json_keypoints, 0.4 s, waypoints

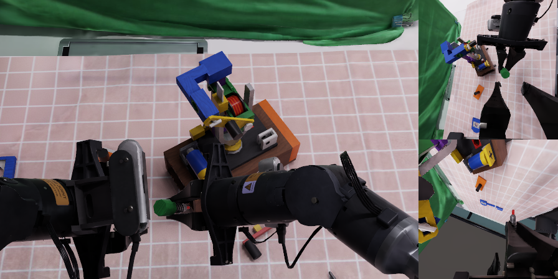R 271 61 205, 19 72 -67, -93 -9 -36, 14. L 243 109 266, 34 -48 -80, -94 -12 -33, 43. Camera -1 14 861, 49 1 -87, 3 -100 0
{"right": {"points": [248.0, -25.0, 285.3, 286.4, 62.5, 210.8, 254.9, 59.5, 198.7]}, "left": {"points": [201.4, 166.9, 362.5, 213.1, 104.9, 255.7, 272.3, 112.8, 276.2]}}

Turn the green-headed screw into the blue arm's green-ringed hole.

{"right": {"points": [248.0, -25.0, 285.3, 279.9, 61.9, 208.3, 261.3, 60.1, 201.2]}, "left": {"points": [212.1, 152.3, 345.0, 222.2, 90.3, 237.9, 282.5, 98.6, 258.0]}}
